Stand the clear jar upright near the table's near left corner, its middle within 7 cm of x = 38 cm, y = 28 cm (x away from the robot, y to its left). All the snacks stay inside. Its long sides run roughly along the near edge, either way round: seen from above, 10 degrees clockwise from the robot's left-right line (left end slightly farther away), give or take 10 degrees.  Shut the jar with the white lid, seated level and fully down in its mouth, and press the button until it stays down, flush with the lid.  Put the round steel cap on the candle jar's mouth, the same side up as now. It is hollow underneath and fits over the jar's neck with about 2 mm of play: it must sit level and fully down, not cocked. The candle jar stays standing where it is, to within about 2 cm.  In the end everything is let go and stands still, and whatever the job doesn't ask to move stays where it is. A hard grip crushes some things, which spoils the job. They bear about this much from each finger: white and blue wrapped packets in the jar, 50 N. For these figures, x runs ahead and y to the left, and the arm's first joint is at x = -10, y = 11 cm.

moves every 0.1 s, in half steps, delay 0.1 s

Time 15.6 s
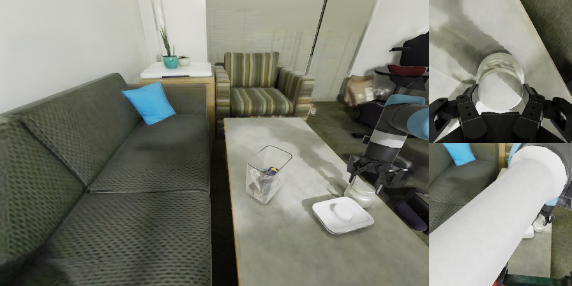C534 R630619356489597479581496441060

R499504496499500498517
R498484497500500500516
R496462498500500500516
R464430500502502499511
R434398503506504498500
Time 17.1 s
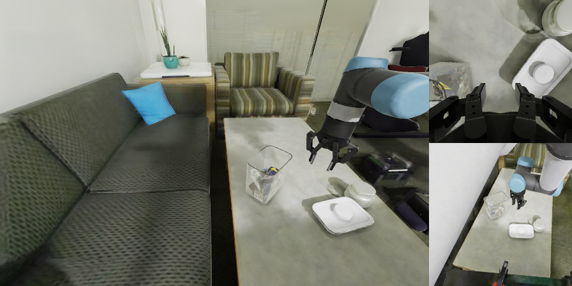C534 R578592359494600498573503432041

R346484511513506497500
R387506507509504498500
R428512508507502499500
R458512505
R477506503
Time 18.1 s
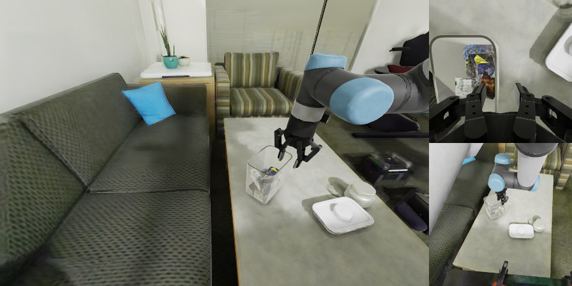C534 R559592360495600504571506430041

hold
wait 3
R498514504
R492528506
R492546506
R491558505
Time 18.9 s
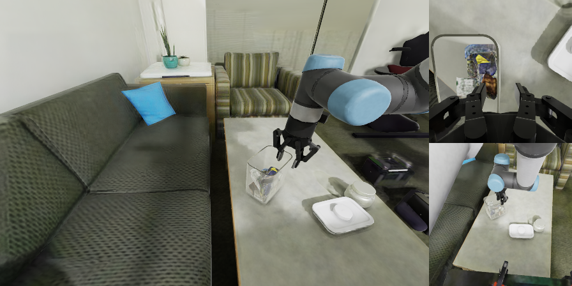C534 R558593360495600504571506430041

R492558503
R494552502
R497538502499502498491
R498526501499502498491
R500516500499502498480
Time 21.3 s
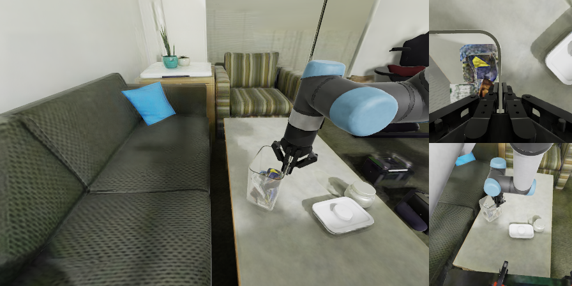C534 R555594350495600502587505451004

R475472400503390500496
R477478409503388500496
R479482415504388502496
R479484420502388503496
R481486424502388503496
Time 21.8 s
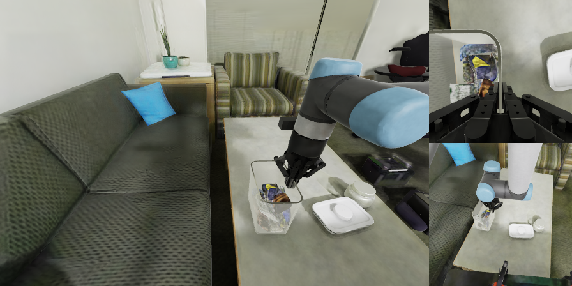C534 R551592333495600498599506512004

R479486425501388502496
R479486425503388500496
R481486424503388500496
R481488421503388500496
R480488416503390500496
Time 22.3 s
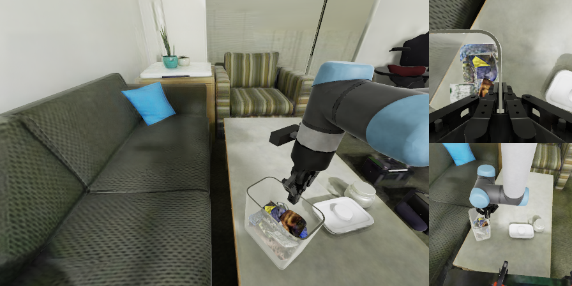C534 R549592320496600495576506565004

R477492409501390502496
R477496402501390502496
R474510391501394502496
R472524382501398502496
R477540402503414500496
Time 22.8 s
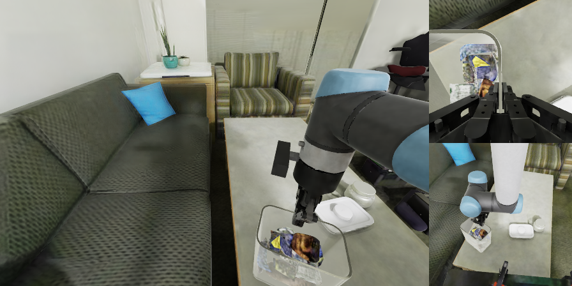C534 R546593307498600493534507594004

R483554422503428500496
R488554449503452500496
R494550469501470502496
R496536485500484500496
R499522493500492500496
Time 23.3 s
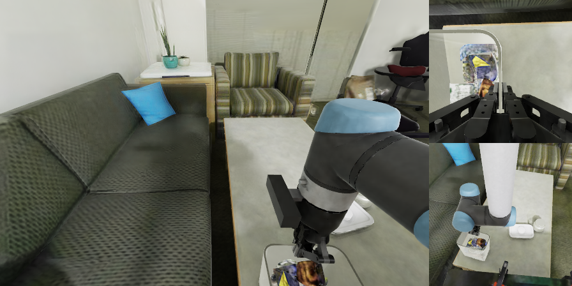C534 R543601295500600494500506600004

R499510498
R500504503
R498500504
R499498506
R499498506
R498498504
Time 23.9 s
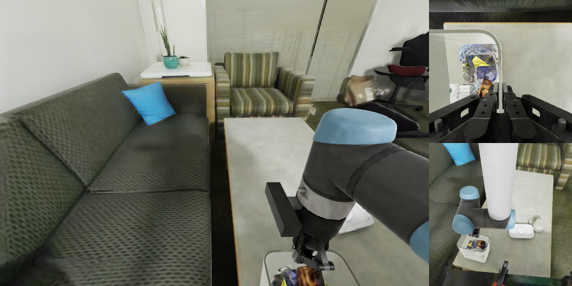C534 R543602295500600494499506600004

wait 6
R500500500
hold
hold
R500500500500500500531
R500500500500500500531
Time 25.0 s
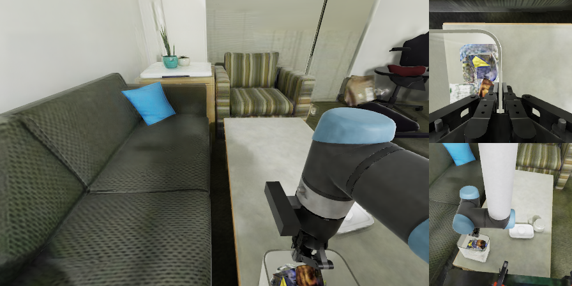C534 R543602295500600494498506600004

R500478500500500500531
R500458500500500500531
R508422504500500500524
R513394507500498500509
R549404530500496500506
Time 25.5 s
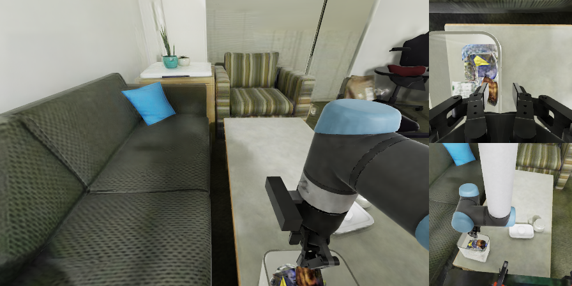C534 R543598296500600494498506600035

R582422553500494500506
R621468578503490500513
R648506595503488500513
R665542607504484499521
R671566612504480499519
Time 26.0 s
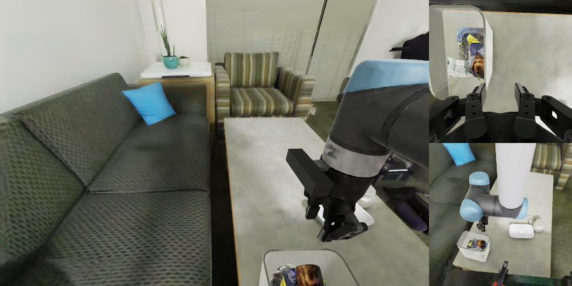C534 R555589304500600495494505600044

R675584614504478499523
R675594614506478501521
R676600612506478501513
R676604612504480502509
R659610600503484500500
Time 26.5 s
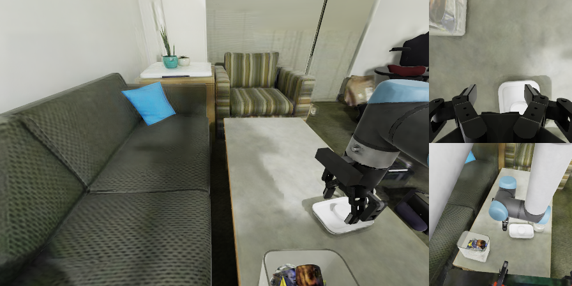C534 R580600322500600499484501599068

R643614589503486500500
R608604563500490500500
R576594542500494500500
R547568522
R527546509
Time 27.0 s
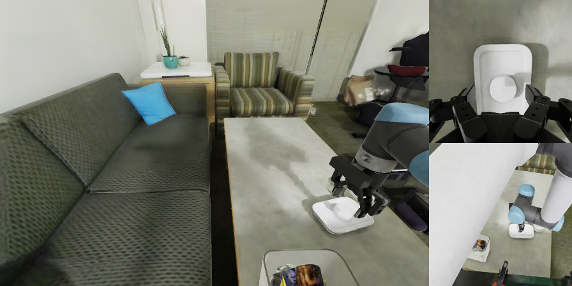C534 R599615335500600500477500597070

R514528502
R509518498
R506512495
R505508496
R502504496
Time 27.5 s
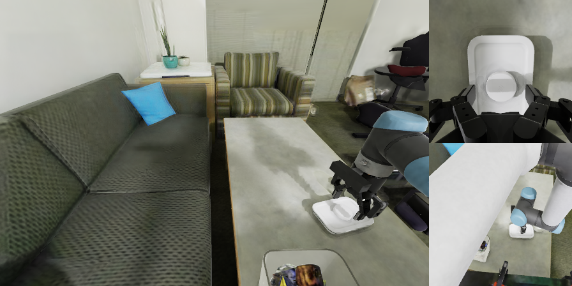C534 R601620336500600500477500597070

hold
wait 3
R500510503
R502520506
R502528506
R502532506
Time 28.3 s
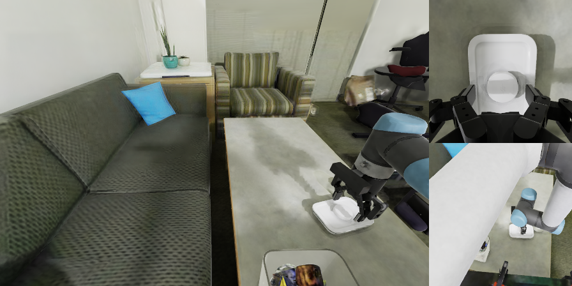C534 R602621336500600500477500597070

R501526504
R500518503
R501512502500500500491
R501506502500500500491
R501504502500500500487
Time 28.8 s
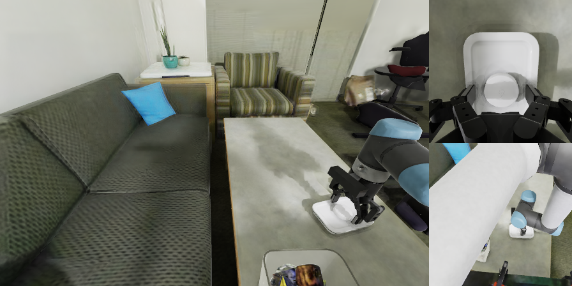C534 R602624336500600500477500597070

R501500502500500500487
R500500500500500500460
R500498500500500500460
R500498500500500500460
R500498500500500500460
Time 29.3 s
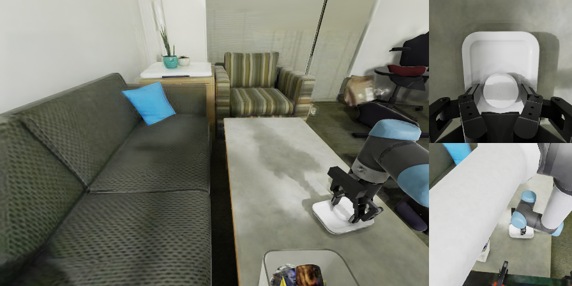C534 R602625337500600500477500597052

R500498500500500500460
R500498500500500500460
R500476500500500500460
R500454500
R491406492500504500490
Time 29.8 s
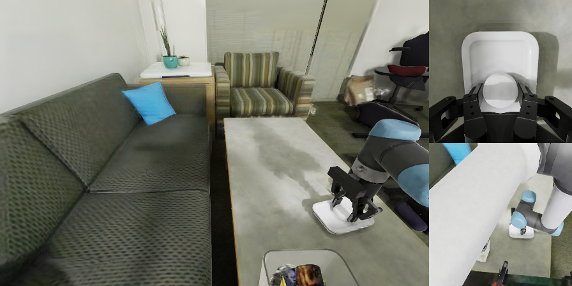C534 R602624336500600499477501597047

R485364487
R465332464500508500490
R444312445502510499490
R418318417502514499490
R396330396502516499490
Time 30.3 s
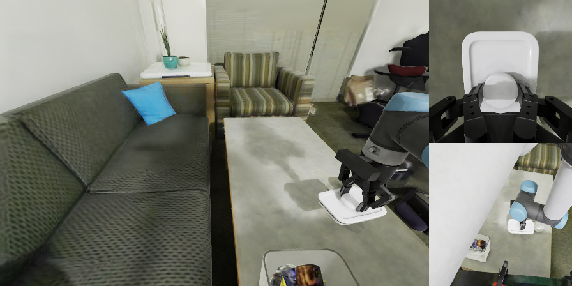C534 R599605333500600499480501598047

R377354375503518500490
R363376360501520502490
R354400348501520502490
R347416343500520500490
R342432336500518500490
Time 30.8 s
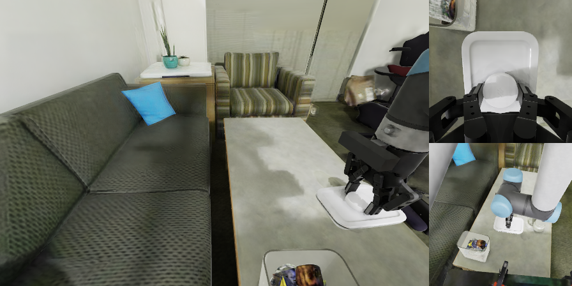C534 R581585314500600499489501599047

R340444333502516499490
R350474343502514499490
R360500353502512499490
R394526390503508500490
R425542424501506502490
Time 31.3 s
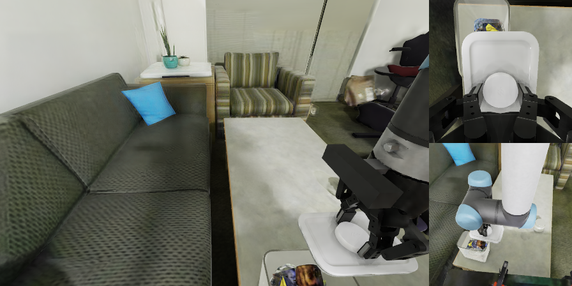C534 R556579288500600499498501600047

R456538453
R475530474
R486518485
R493510491
R494506495
